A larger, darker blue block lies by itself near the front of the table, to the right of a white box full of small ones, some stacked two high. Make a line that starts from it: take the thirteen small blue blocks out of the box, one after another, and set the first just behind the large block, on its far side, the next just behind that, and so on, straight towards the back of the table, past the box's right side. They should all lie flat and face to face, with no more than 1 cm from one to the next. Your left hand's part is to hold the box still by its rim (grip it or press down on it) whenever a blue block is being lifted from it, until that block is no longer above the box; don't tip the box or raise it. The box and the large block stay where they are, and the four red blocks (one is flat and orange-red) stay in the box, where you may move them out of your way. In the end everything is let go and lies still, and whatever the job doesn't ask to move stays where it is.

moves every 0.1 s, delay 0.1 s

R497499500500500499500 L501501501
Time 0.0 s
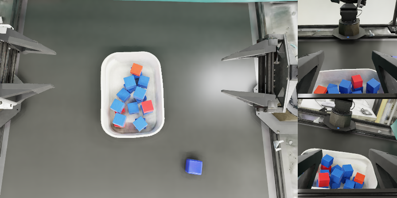C578 R543595286400506501500478598057 L462593285600504497497502400056

R495498500500500497500 L502502503500499500500
R480493501499500490500 L508509510500496501500
R466485502499501485500 L513515518499493503500
R449484503498501477500 L518524529499490504491
R438484505497502472500 L520531535499489504491
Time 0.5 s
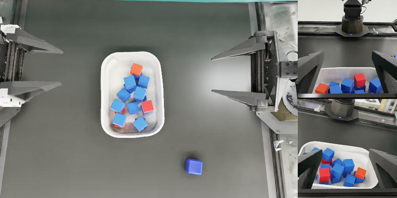C578 R533594286403526502496479598057 L466598289600507503503500400053

R434489505496503468500 L519536538501489505489
R435493506496503467500 L516537536502491505493
R439500507497504467500 L513540533502493506490
R443504508496504467500 L510540530502495505493
R451510508496504467500 L506542525502498506490
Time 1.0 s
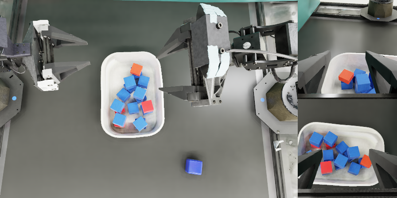C578 R504598287431572502490487599057 L474616304597516516516502401037

R457514508496504467500 L502543520501500506493
R465518506496504468500 L499544514499503506491
R472520506497504469500 L497544508498505505494
R482517506497503475500 L495537502497506504493
R489512506498503479500 L494529498496507503495
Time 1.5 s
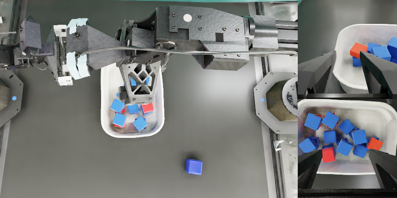C578 R489613289478597501490497599057 L474636310596526511511502401024

R495501505498503489500 L494518497497505502500
R498493504499502495500 L495509499
R499486504 L496503499
R500484504499501503500 L497500500
R500483504499501504500 L498498501
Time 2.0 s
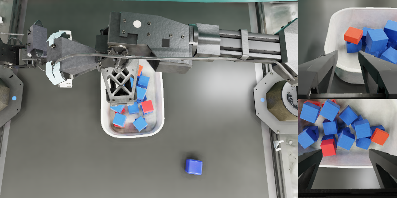C578 R488619289492600500491500600057 L473642309596528505506498400021

R500483504500502504500 L498498501
R500483504500502504500 L498498501
R500483503500501504500 L498498501
R500483503500501504500 L497498502
R500483503500501504500 L497498502
R500483503500501504500 L498498501
R500483503500501504500 L498498502
R500483503500501504500 L498498501
R500483503500501504500 L498498501
R500483503500501504500 L498497501
R500485503500501503500 L498498501
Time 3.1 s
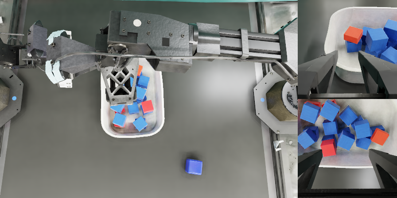C578 R487618289491600500491500600057 L473642309596528505506498400021

R501487502 L498498501
R501488501 L498498501
R501489501 L498498501
R501489501 L498497501
R501489501 L498497501
R501489501 L498498501
R501489501 L498498501
R501489501 L498497501
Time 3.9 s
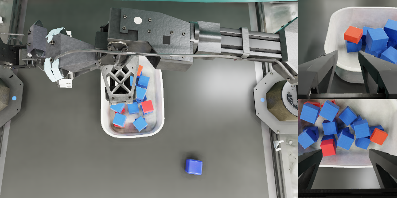C578 R487617290491600500491500600057 L473642309596528505506498400021

R501492501 L498497501
R500495501 L498498501
R500497500 L498497501
R500498501 L498497501
R500498501 L498497501
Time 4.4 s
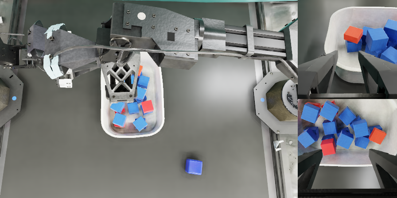C578 R487615290489599500492499600057 L473642309596528505506498400021

L498497501
R500498501 L498497501
L498497501
L499497501
L499498501
L499498501
L499498501
L500499501
L500499501
hold
R500500500500498500490 L505506500501500500487
R500501500500496500490 L510514499501500500487
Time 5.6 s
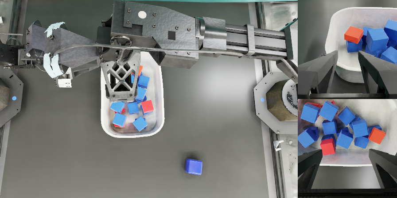C578 R487615290489599500492499600053 L473642309596528506507499400015

R501504502501486500494 L512518498500501500486
R502507503502476499500 L512517497500501499493
R504515506503464497500 L509512499
R505520507503455496500 L507508499
R506526508503450495500 L506505499
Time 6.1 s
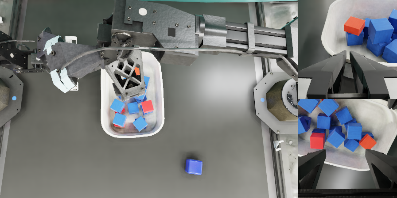C578 R488616291490599499449496586047 L476649309596528507507498400000

R506530508504449495500 L505505499
R506536508504448494500 L504506498
R505540508504448494500 L504507498
R506545508504449493500 L503507498
R507547509504450493500 L502506497
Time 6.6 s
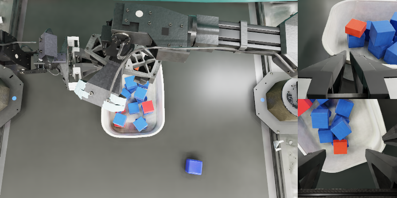C578 R490626293494600500402494519047 L477649309596525507508498400000

R506544507503458493500 L501506497
R506540506503467494500 L501506497
R506537504502479495500 L501506497
R505535502501489495500 L501506497
R505532501500495495500 L501506497501501503500
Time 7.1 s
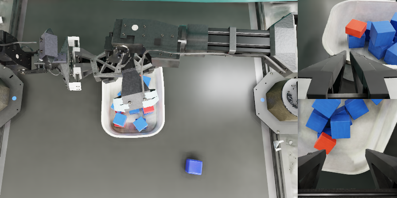C578 R492637295496600502404497472047 L477649309597525507508498400000

R505529501500498495500 L501507497501502503500
R505524500500499496500 L501507497500502503500
R505519500500499496500 L500508497500501503500
R505516499499499496500 L500507497
R506515500499499495500 L500507497
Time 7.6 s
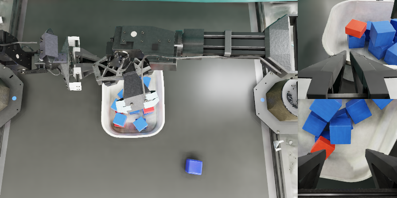C578 R492641295496600502405497470047 L477649309596525507508499400000

R506515499499499495500 L500506497
R505514500500500496500 L500506497
R505514499500500496500 L500507497
R505514499500499496500 L500507497
R505514498499499496500 L500507497
R505513499499500496500 L500506497
R505514498499500495500 L500507497
R506514499500500495500 L500507497
R505514499500499496500 L500507497
R504513499499500496500 L500506497
R505514498499500496500 L500506497
R504513498499499496500 L500506497
R504513499500499496500 L500507497
R505513500500500496500 L500507497500502503500
R504513499500500496500 L500507497
R505513498499499496500 L500507497
R505513498499499496500 L501507497
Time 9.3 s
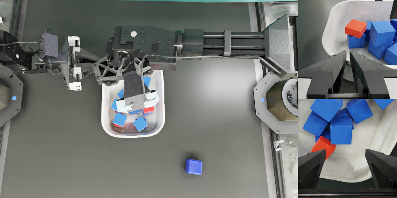C578 R492641295497600502405498470047 L477649309597525507507499400000

R507520498499500495500 L500507497
R509526497499501494500 L500506498
R511532496499502494500 L500506497
R512534495499502494500 L500507497
R510538496499501494500 L500507497
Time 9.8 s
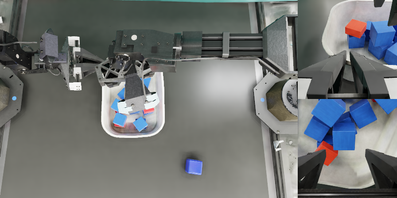C578 R493646295498600502404499472047 L477649309597525507507499400000

R508540496500500495500 L500507497
R506539496499500495500 L500507498
R506537497499500495500 L500507498
R507530497499500495500 L500506497
R507526497500500496500 L501506497
